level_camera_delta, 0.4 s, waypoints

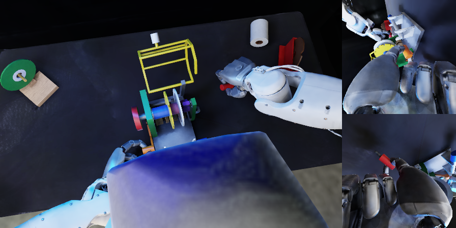R 185 750 294, 4 100 6, 32 5 -95, 16, tips -44 -82 199, -43 -108 199, -26 -75 100, -5 -78 94, 13 -85 83. L -75 755 82, 81 44 38, -58 57 58, 20, tips -42 81 194, -42 112 196, -25 76 99, -4 78 94, 15 84 84. Camera 814, 0 97 26, 100 0 0

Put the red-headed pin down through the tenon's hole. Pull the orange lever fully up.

R477461455476516569484 L500500500500500500488t500500500i500499500
